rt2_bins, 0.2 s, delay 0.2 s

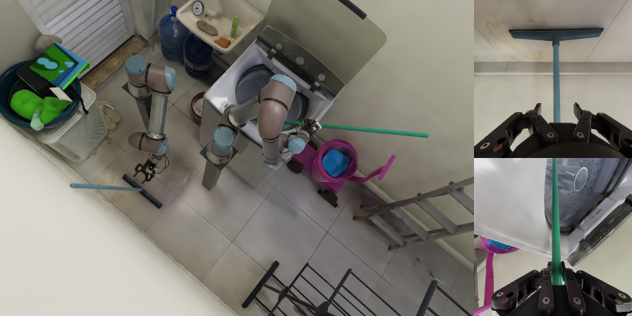R 464 -611 985, 86 -2 -51, 37 72 59, 23. L -377 72 332, -91 0 -41, 0 -100 1, 74. Camera -504 -521 2448, 33 7 -94, 63 -76 16

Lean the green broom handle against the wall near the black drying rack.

0 127 125 137 128 128 128 254 128 128 128 128 128 128 38
